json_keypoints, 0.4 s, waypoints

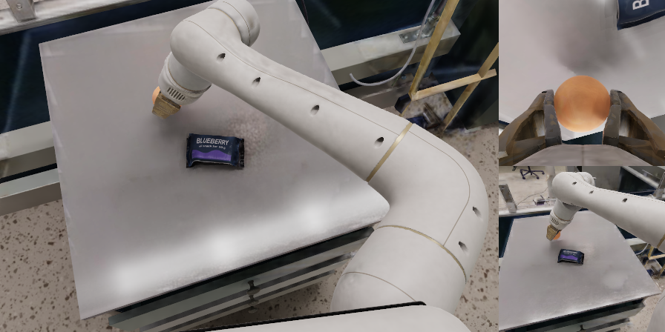R 610 113 63, 23 41 -88, -88 48 0, 57. Camera 154 4 740, 40 -4 -91, -12 -99 -1
{"arm": {"points": [582.8, 64.2, 169.1, 644.0, 94.7, 63.2, 576.5, 131.8, 62.9]}}

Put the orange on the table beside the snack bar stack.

{"arm": {"points": [510.3, -83.4, 175.7, 569.3, -51.2, 70.3, 507.8, -17.1, 69.7]}}
